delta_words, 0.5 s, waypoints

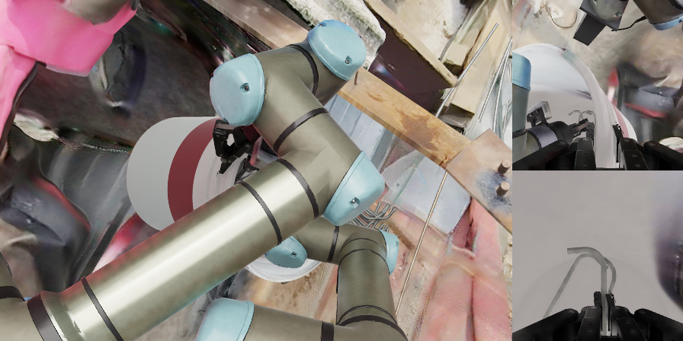R -112 1157 386, -73 68 7, -67 -69 -27, 7. L -39 862 349, -45 88 -15, -88 -41 23, 21. Camera 1242, 0 93 37, 100 0 0

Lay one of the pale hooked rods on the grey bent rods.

R right 140 up 130 near 61 tipnear 5 cw 34 tipright 2 close 7 L right 0 tipaway 0 close 21
